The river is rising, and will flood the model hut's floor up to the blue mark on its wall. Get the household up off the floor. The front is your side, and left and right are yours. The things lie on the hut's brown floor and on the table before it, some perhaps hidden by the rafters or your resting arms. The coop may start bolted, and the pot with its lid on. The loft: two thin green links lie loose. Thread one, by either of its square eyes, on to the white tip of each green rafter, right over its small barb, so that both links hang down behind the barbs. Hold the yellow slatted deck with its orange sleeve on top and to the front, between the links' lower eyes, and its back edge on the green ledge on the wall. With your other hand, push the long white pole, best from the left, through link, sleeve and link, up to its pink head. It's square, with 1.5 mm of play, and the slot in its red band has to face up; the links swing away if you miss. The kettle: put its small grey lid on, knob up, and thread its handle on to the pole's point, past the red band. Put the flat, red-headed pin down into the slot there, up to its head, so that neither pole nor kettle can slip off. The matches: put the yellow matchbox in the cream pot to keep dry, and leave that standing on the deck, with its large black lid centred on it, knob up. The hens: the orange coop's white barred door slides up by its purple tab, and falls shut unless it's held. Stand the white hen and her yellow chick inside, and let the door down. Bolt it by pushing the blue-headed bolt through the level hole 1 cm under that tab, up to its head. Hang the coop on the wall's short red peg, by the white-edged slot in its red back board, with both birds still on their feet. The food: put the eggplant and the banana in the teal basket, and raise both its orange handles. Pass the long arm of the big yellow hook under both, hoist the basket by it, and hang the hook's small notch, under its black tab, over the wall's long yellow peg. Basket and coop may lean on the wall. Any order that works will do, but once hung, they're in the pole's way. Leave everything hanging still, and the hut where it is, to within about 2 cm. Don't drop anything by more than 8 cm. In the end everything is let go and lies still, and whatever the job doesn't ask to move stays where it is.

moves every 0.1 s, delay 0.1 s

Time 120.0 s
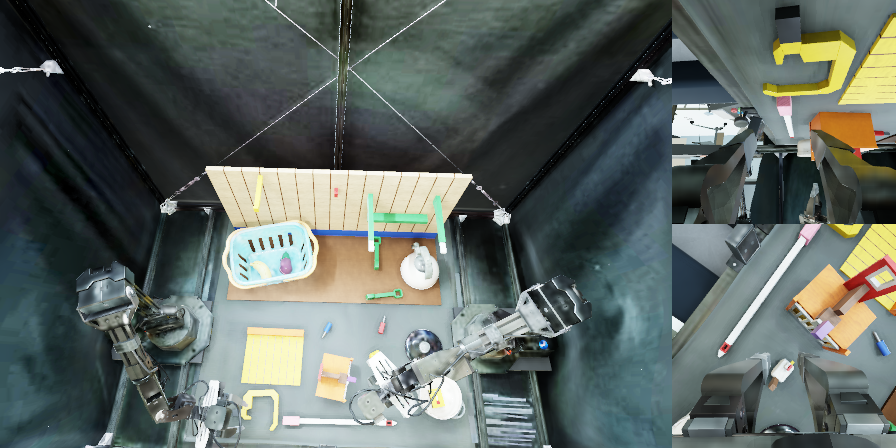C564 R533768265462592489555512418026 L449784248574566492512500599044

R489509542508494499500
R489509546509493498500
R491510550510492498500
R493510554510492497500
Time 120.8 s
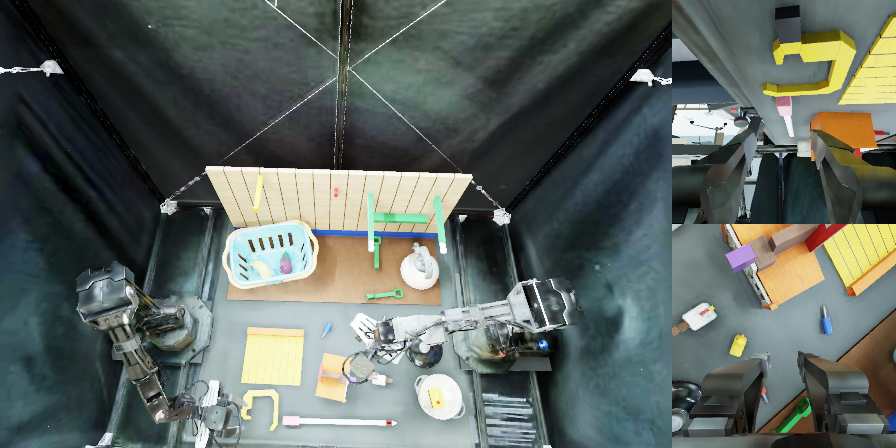C564 R527775298468595502575527440026 L449784248574566492512500599044

R508512561509489494500
R512512561508489493500
R515512559507489492500
R517511557506489492500
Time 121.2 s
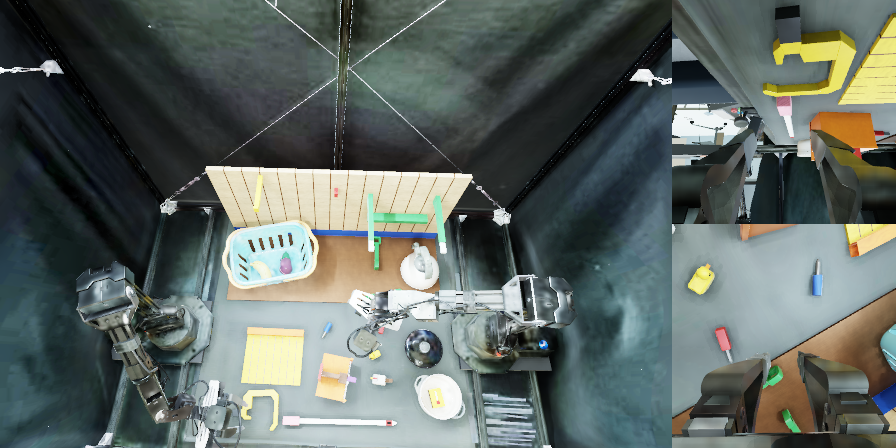C564 R529779318474596508586527457026 L449784248574566492512500599044

R520510554505490493500
R521510550504490493500
R523511546504491493500
R523510542503492493500
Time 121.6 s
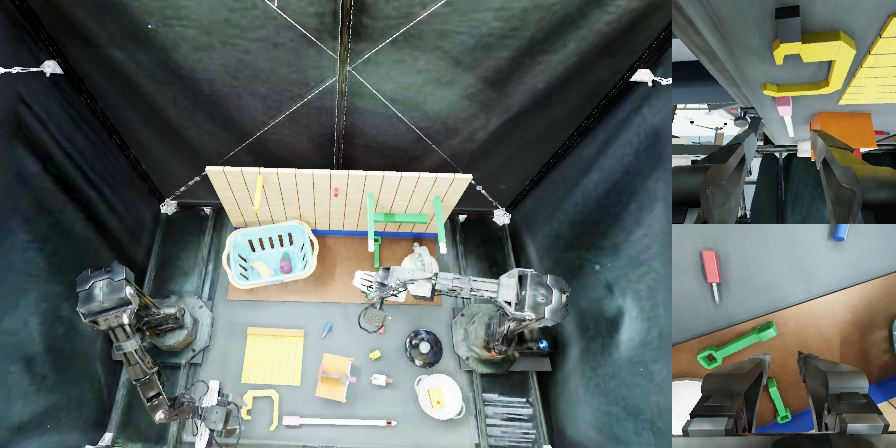C564 R535782336481597511594522473026 L449784248574566492512500599044

R523509537502492494500
R522507532501493494500
R521507526500495495500
R518505521500496496500
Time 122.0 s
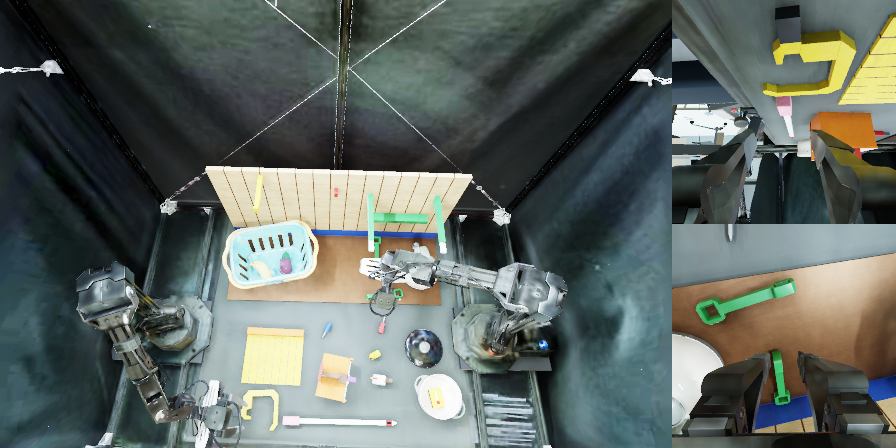C564 R542784348486598512598516485026 L449784248574566492512500599044

R514505516500497497500
R511504510
R507502506
R505501503
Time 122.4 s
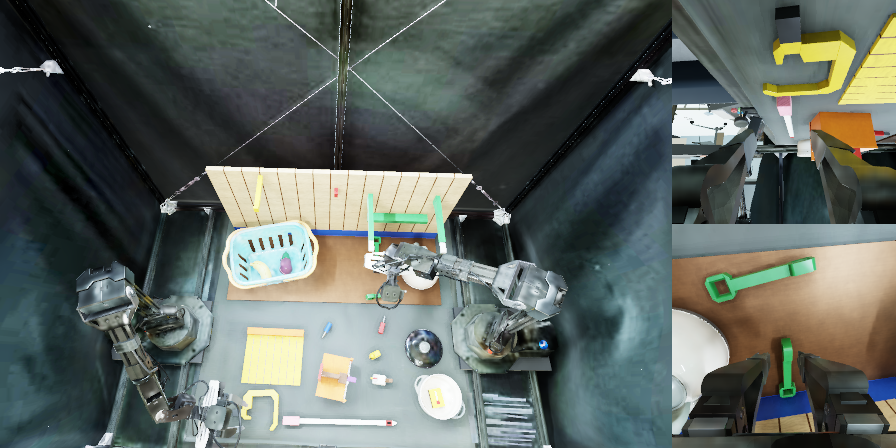C564 R545786353488598512599514490026 L449784248574566492512500599044

R504501502
R504501502
R504501502
R504501502
R503501501
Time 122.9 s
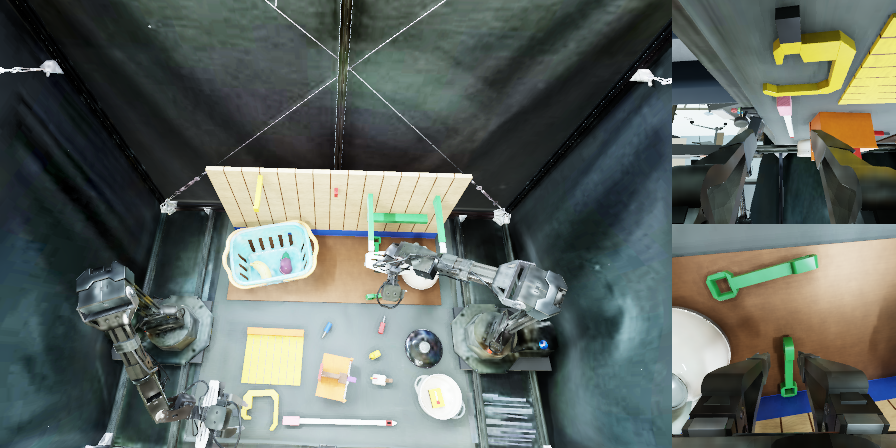C564 R546786353488598512598514489026 L449784248574567492511500599044

R502501500
hold
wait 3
R498501506500498498500
R495503521500494497500
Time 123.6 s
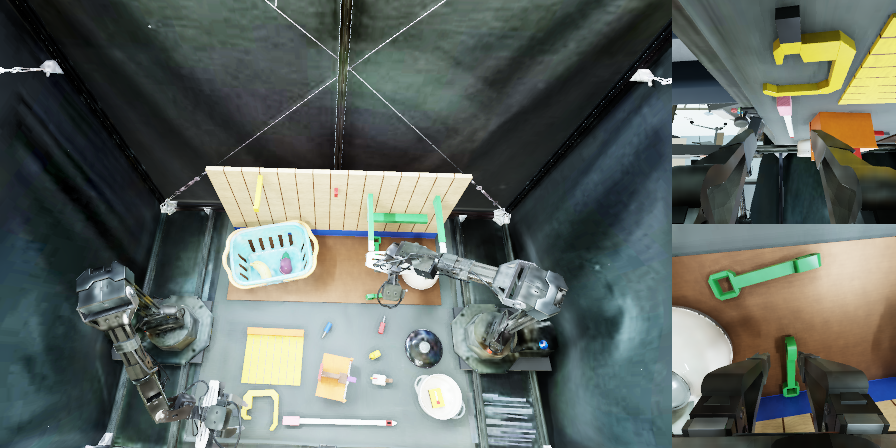C564 R546786354489599512599512489026 L449784248574567492511500599044

R491506538500489495500
R491508552500487494500
R493510552499487495500
R495507539499491497500
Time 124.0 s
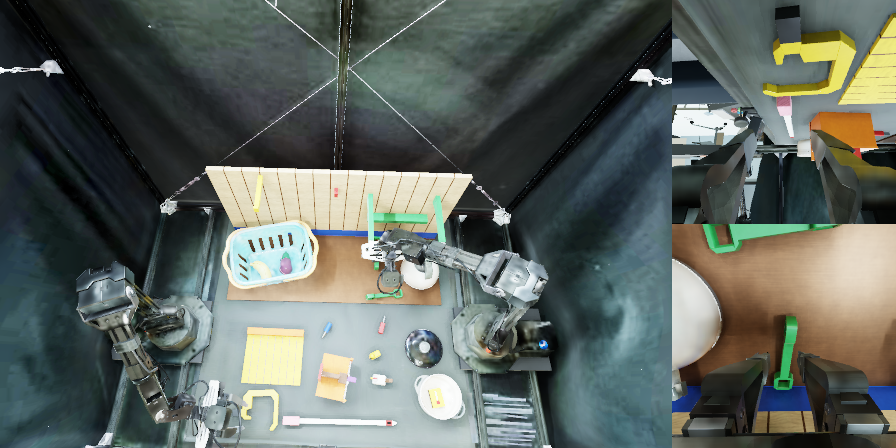C564 R545790366495599509600505504026 L449784248574567492511500599044

R496501521500496499500
R495496508
R494495503
R495496502
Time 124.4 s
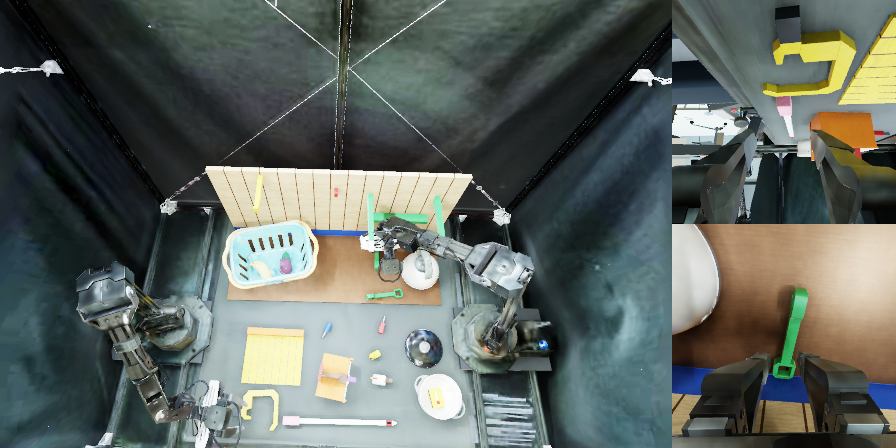C564 R545793373497600507600502509026 L449784248574567492511500599044

R495495502
R496496501
R497498500
R498498501
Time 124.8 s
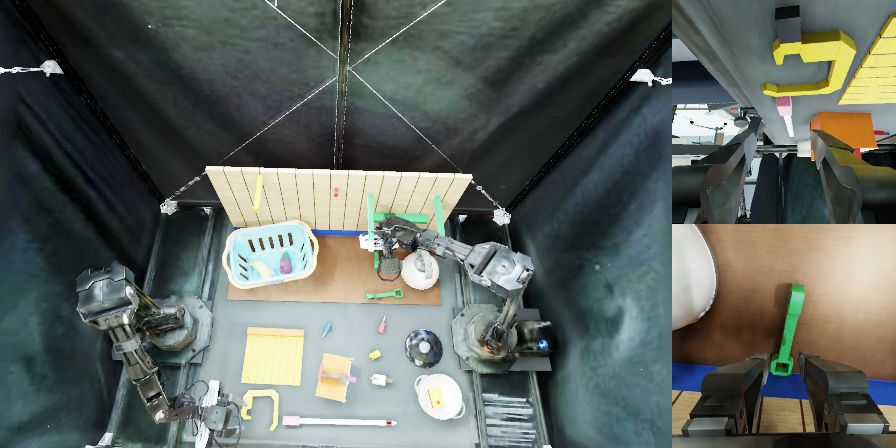C564 R545792373497600508600503509026 L449784248574567492511500599044

R499498500
hold
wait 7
R499511501
R499533503
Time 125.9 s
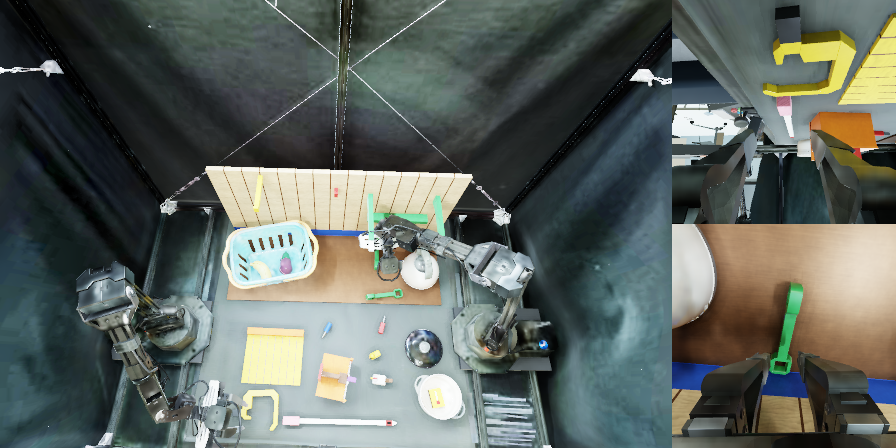C564 R544792374496600508600503509026 L449784248574567492511500599044

R500544502
R503534500
R504518499
R504509499
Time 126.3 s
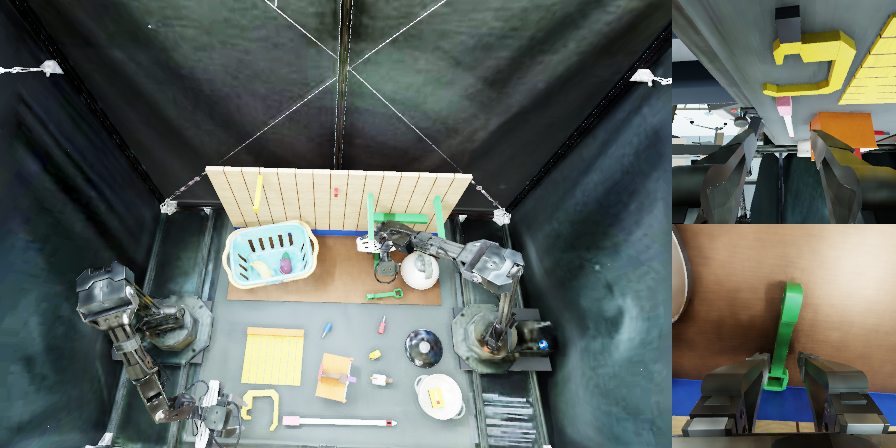C564 R543800375495599510599504510026 L449784248574566492512500599044

R505508498
R505508498
R505508498
R504506499
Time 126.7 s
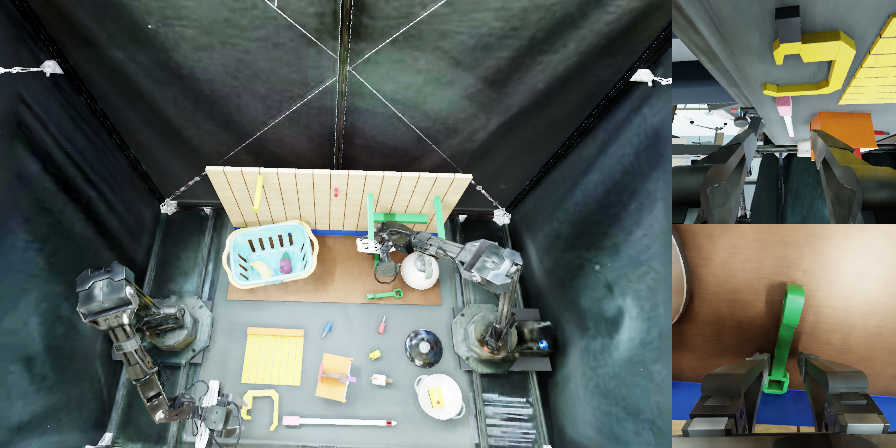C564 R543801375495599509599504510026 L449784248574566492512500599044

R503503500
R502502500
hold
hold
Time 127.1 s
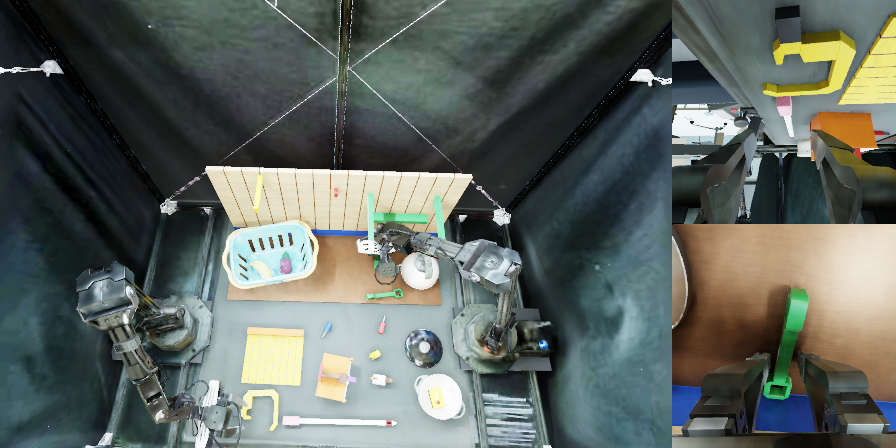C564 R544802374496600509599503510026 L449784248574566492512500599044

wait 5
R500501500500500500474
R501501500500500500474
R500500500500500500487
R500499500500500500489
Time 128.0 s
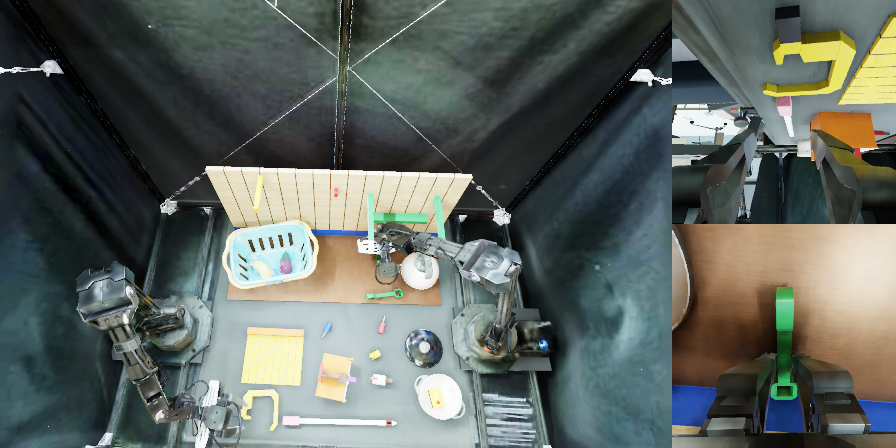C564 R544802374497600509599502510011 L449784248574566492512500599044

R499499500500500500489
R500500499500500500489
R499494499
R500488499
R500485499
R498480500
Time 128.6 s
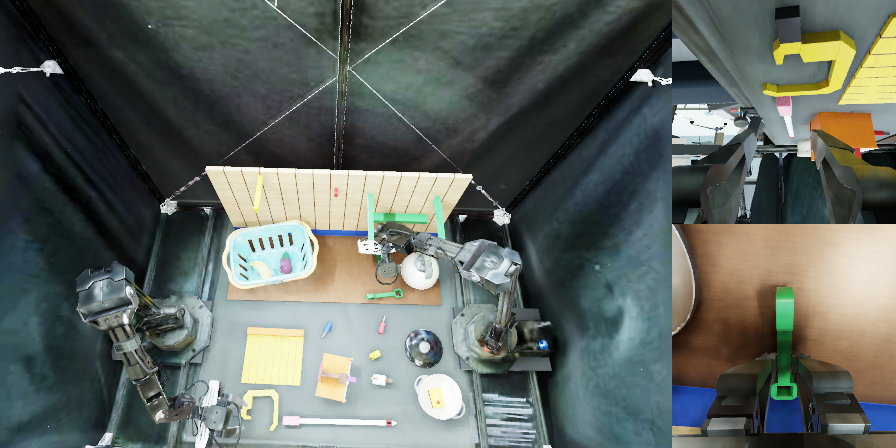C564 R545802374498600507600501510011 L449784248574566492512500599044

R495475501
R495475502502500503490
R492479502502500503490
R492484504502500503490
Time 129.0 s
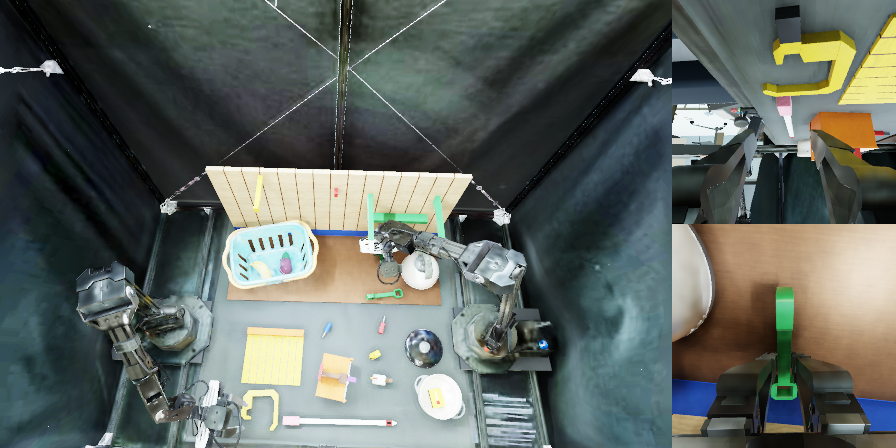C564 R546799373500600506600500509011 L449784248574566492512500599044

R492486504502500503490
R492486504502500504490
R492487504502500503490
R493487504503499503490
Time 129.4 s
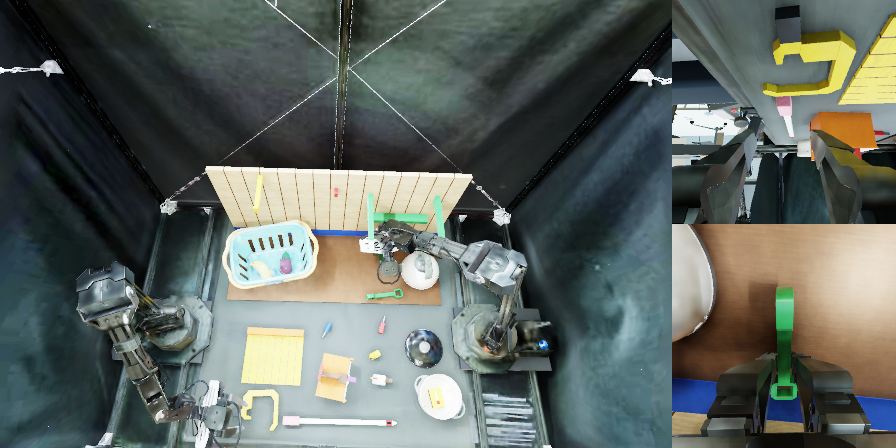C564 R546798373499600506600500509011 L449784248574566492512500599044

R493490503502499503490
R496494502
R498497501
hold
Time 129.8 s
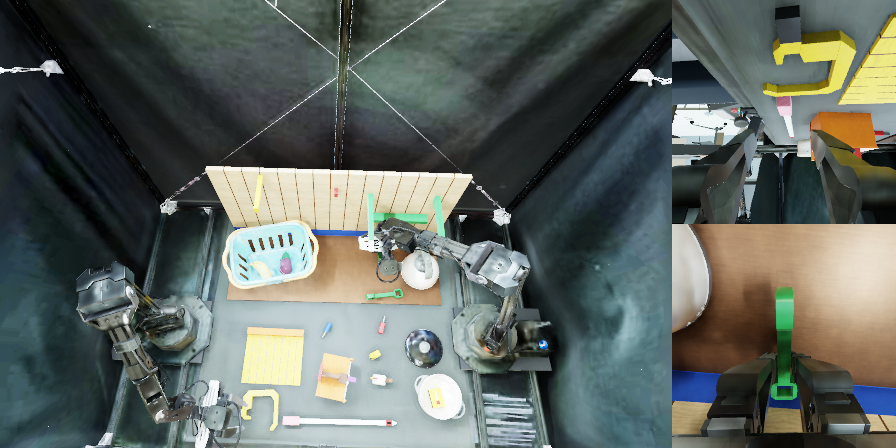C564 R544795374497600508600503509011 L449784248574566492512500599044

hold
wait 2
R500496497502500500490
R504485491506502499490
R508472481511504499490
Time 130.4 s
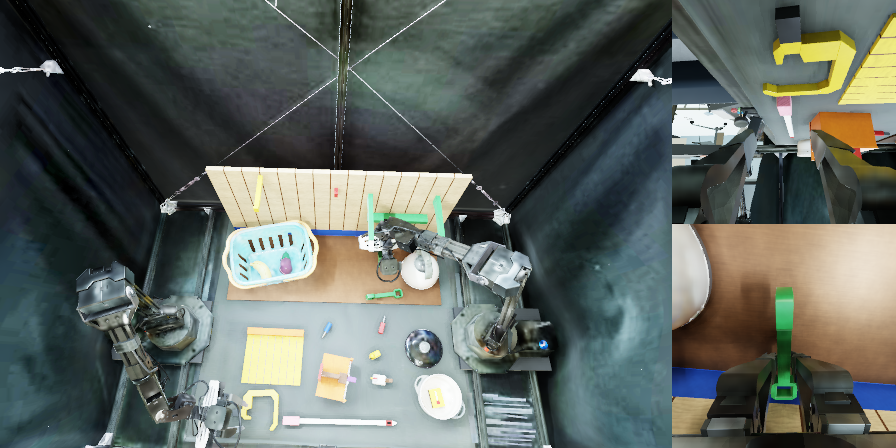C564 R544793374496599510600503508011 L449784248574566492512500599044

R511466474514505499490
R512468474513504500490
R511479481510502499490
R510494490505501498490
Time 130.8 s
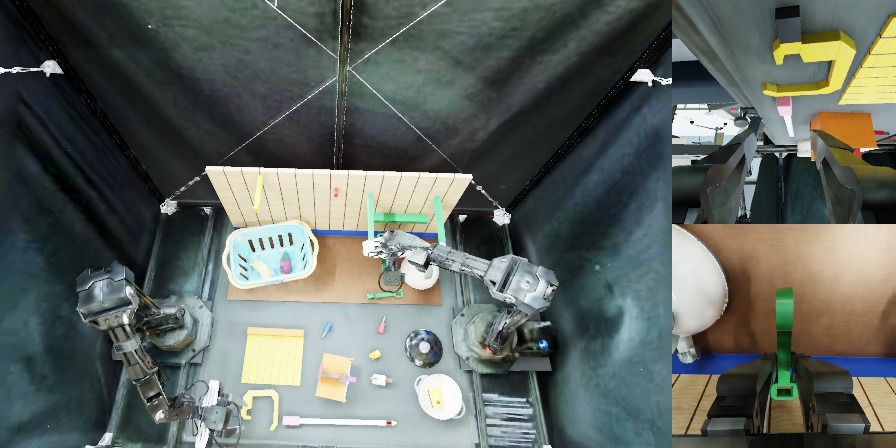C564 R546780367495596526600504503011 L449784248574566492512500599044

R506503495
R505506497
R504507497
R503506497
